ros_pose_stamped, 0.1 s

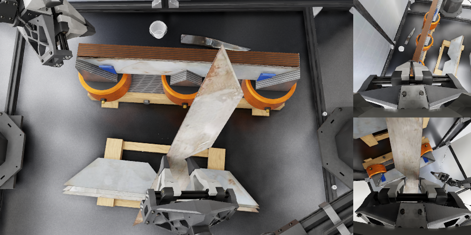R -62 -18 243, 85 23 -48, -1 91 42, 43. L 197 149 264, 24 -61 -75, -96 -27 -8, 0. Camera -129 -23 805, 26 1 -97, -1 -100 -1
right_pose: {position: {x: -0.0618, y: -0.0180, z: 0.2428}, orientation: {x: 0.099, y: 0.854, z: 0.188, w: 0.475}}
right_gripper: {position: 0.0435}
left_pose: {position: {x: 0.1968, y: 0.1491, z: 0.2641}, orientation: {x: 0.738, y: -0.576, z: 0.300, w: 0.180}}
left_gripper: {position: 0.0000}

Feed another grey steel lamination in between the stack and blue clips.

right_pose: {position: {x: -0.0454, y: -0.0217, z: 0.2571}, orientation: {x: 0.189, y: 0.813, z: 0.239, w: 0.497}}
right_gripper: {position: 0.0305}
left_pose: {position: {x: 0.1968, y: 0.1491, z: 0.2640}, orientation: {x: 0.738, y: -0.576, z: 0.300, w: 0.180}}
